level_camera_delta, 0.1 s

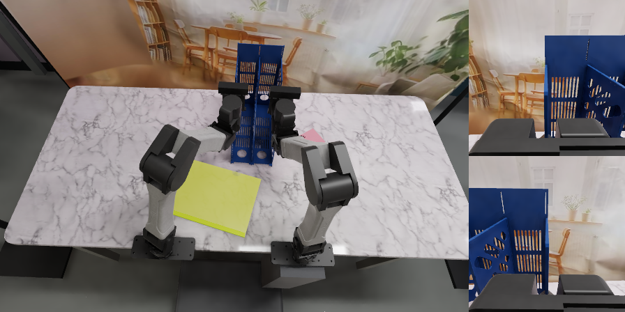R 166 720 657, 8 3 100, 100 0 -8, 2. L 12 718 675, 8 1 100, 100 0 -8, 2. Camera 894, 1 87 49, 100 -1 0

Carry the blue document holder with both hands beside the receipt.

R500497501501500500529 L501502499499500501529
